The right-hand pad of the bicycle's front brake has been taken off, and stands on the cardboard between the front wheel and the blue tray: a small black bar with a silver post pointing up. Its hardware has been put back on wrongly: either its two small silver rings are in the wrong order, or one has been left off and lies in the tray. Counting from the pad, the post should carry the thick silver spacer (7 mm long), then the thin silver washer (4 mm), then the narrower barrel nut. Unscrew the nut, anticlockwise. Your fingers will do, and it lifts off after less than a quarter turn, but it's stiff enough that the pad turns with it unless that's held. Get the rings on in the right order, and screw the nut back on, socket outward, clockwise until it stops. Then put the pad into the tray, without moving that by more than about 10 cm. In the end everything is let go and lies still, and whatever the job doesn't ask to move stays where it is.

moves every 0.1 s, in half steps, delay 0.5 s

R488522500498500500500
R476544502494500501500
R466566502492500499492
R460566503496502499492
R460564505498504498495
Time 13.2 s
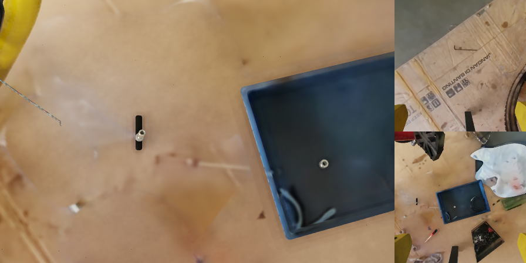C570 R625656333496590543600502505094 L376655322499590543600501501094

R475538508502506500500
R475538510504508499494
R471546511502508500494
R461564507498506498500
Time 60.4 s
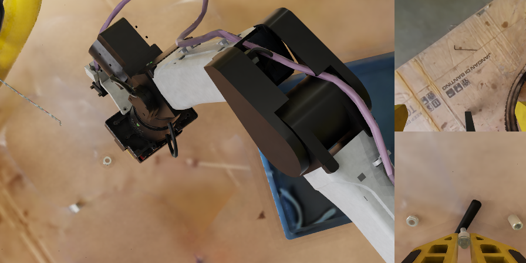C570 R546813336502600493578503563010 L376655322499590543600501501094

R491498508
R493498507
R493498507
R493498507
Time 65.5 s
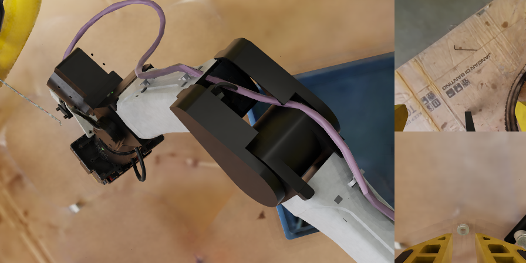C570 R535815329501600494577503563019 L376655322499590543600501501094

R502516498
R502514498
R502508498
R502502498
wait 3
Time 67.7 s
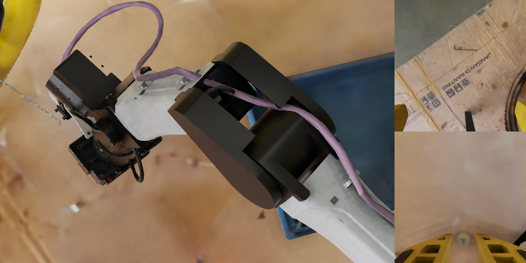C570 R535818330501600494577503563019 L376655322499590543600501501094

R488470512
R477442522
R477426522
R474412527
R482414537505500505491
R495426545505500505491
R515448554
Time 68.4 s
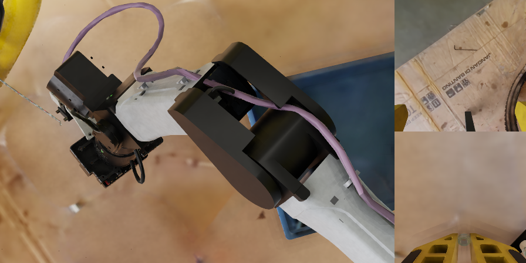C570 R535818329501600494577503563010 L376655322499590543600501501094

R527466554
R527474552
R513474540502494502491
R502482526505494503491
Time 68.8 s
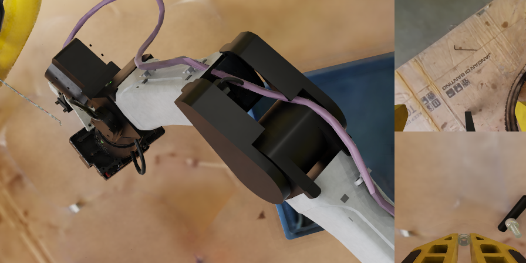C570 R535809331502600493578503563010 L376655322499590543600501501094

R495488517505494503491
R494494513505494503491
R492496513505494505491
R496500513505496505491
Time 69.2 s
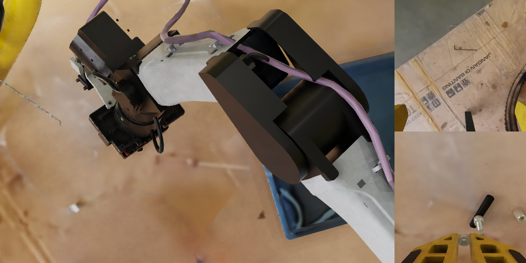C570 R541807337502600493579503561010 L376655322499590543600501501094

R500506510505496503491
R502508510505496503491
R502508510
R501508506
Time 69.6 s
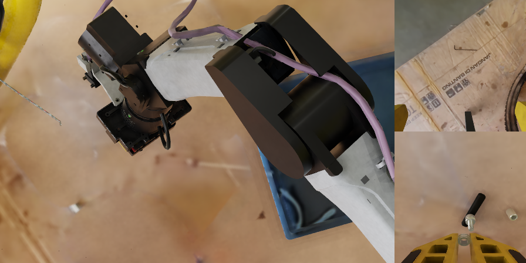C570 R542807337502600492579503562010 L376655322499590543600501501094

R503506506
R501506504
R501506504
R503506504
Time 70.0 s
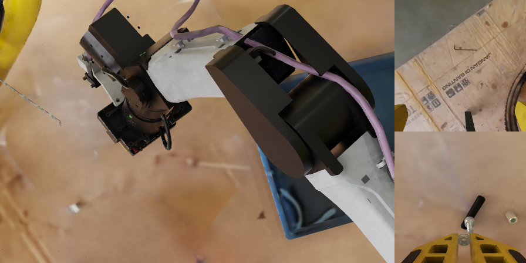C570 R542808338501600493578503562010 L376655322499590543600501501094

R502504502
R502504502
hold
hold
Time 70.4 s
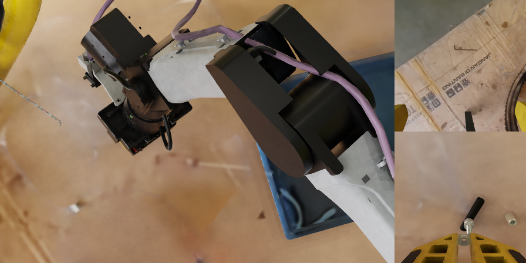C570 R542808338500600494578503563010 L376655322499590543600501501094

hold
hold
hold
R502504502
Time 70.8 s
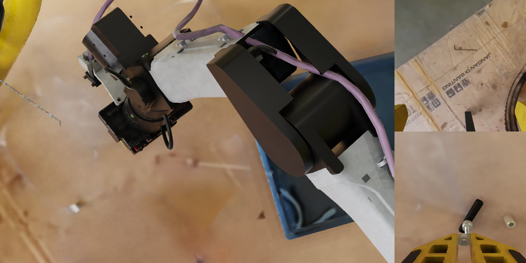C570 R543809338500600495577503563010 L376655322499590543600501501094

R506506501
R512510500
R510508498
R508506497
R504504497
R502502498
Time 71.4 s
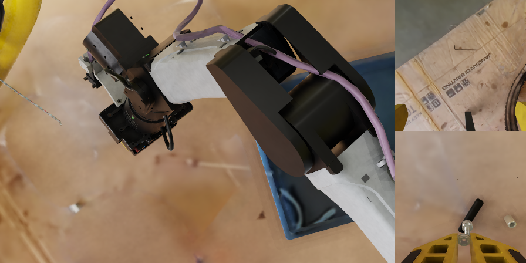C570 R543809338500600494577503564010 L376655322499590543600501501094

R501502496
R502502498
R502502498
hold
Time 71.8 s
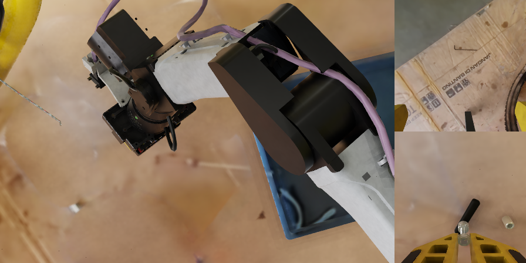C570 R544810338500600495577503563010 L376655322499590543600501501094

hold
hold
hold
R500500498
R502500498
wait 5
R501502496
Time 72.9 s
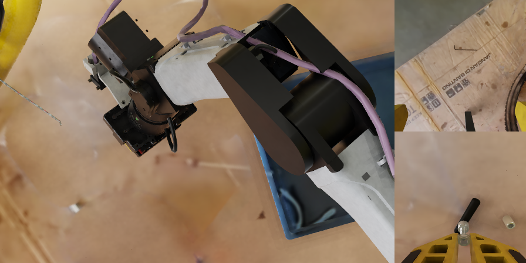C570 R544810338500600494577503564010 L376655322499590543600501501094

R503506493498500498491
R503506493
R499504496
hold
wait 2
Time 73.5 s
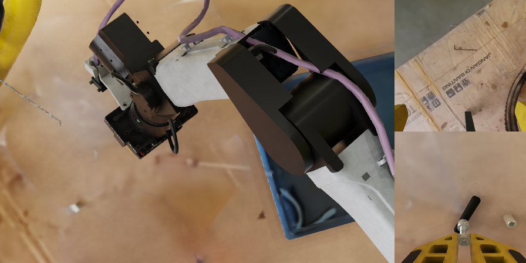C570 R545811337500600494577503564010 L376655322499590543600501501094

R500506498500516500491
R500510498500530500491
R500510500500544500491
R498512500502552502491
R500512500500554502492
R498510500502556500492
R495504505502556502491
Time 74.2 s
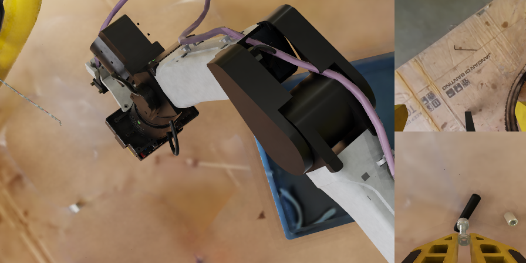C570 R545811337501600494579503562009 L376655322499590543600501501094

R491500508502558502491
R491498510502544502492
R491498510502528502492
R493498507502516502491
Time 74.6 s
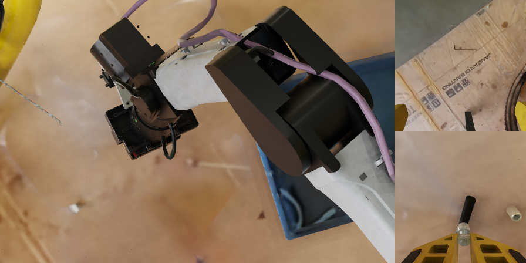C570 R546813336500600494590503543009 L376655322499590543600501501094

R495498505502510502491
R495498505502506502491
R495498505
R495498505
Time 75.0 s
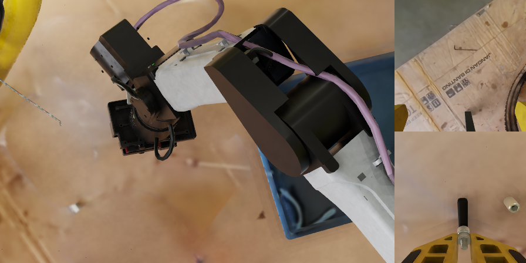C570 R546814336499600494598503522010 L376655322499590543600501501094

R497498505
R497498505
R496498503
hold
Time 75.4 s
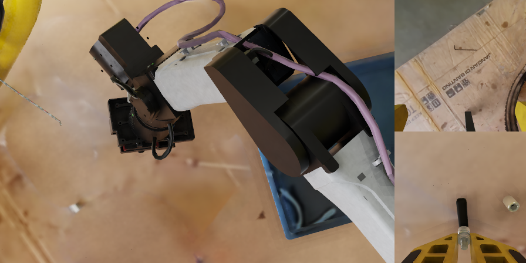C570 R546814336498600494598503517010 L376655322499590543600501501094

hold
hold
R500498502500500500515
R500498500500500498515
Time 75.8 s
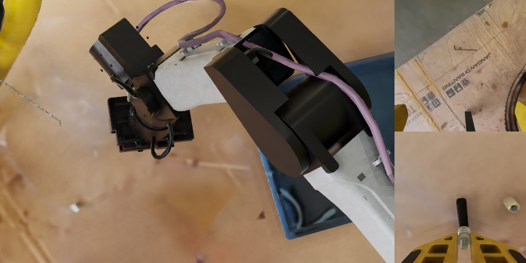C570 R546814337498600495599503516010 L376655322499590543600501501094

R500498500500500500513
hold
hold
hold
R492470512
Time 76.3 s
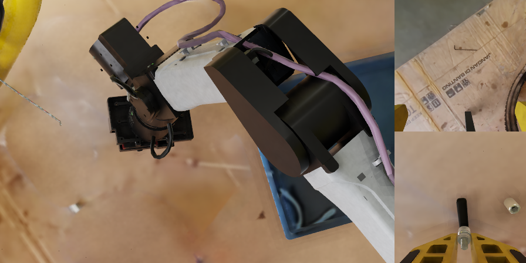C570 R546814337497600495599503516017 L376655322499590543600501501094

R483442521
R486426523
R484412527
R490426528502490502500
R502450522500480500500
R518472521500468498500
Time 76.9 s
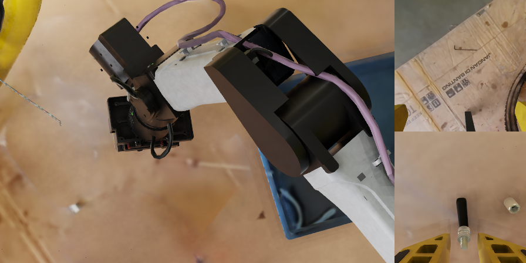C570 R546814336498600495599503516024 L376655322499590543600501501094

R528482522498458498500
R531482529500450500500
R532482531500446500500
R528482532500444500496
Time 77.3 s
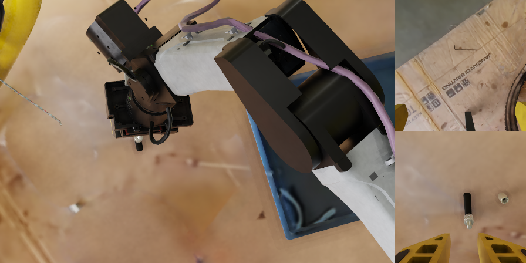C570 R544804339497600495598503518024 L376655322499590543600501501094

R523482531502444502500
R522492523502450502500
R521502515502458502500
R515516508502470502500
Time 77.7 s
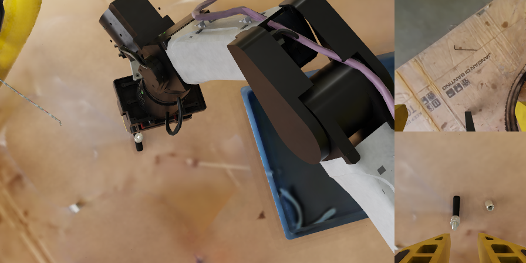C570 R548804342499600494594503534024 L376655322499590543600501501094

R512526502502480502500
R510532498502488500500
R515538491500492500500
R515534493
